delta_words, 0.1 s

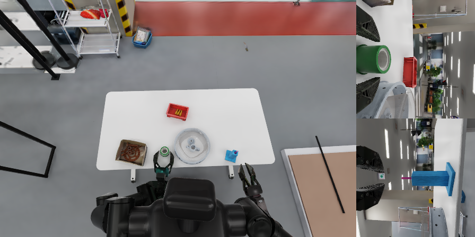R 396 1066 181, -22 0 97, -97 0 -22, 23. L -70 1194 294, 7 9 99, 100 0 -7, 72. Camera 1227, 1 91 41, 100 -2 0

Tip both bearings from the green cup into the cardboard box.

R right 0 open 1 L up 4 near 1 tipaway 0 close 1
